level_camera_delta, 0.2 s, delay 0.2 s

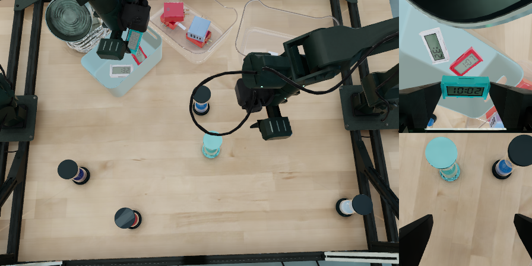R 121 746 269, -37 93 -6, -19 -1 98, 79. L -172 811 480, 21 98 -4, 20 -1 98, 62. Camera 909, 1 96 27, 100 -1 0

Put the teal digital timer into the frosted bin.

R477505513500505503501 L503524500500500500459
